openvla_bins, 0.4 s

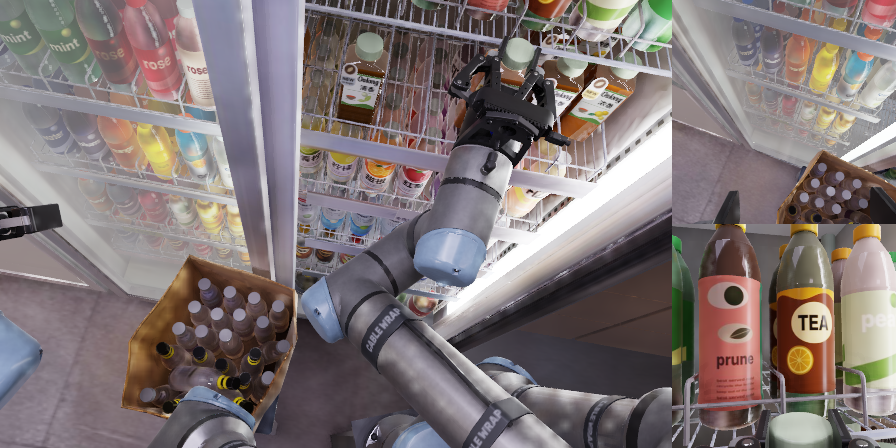R 242 -228 627, 37 -89 27, 93 38 -5, 41. L -393 -3 571, -17 -9 98, 98 -16 15, 88. Camera 695, 9 -40 -91

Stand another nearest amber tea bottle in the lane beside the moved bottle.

110 124 127 128 128 128 4 128 128 128 128 128 128 255
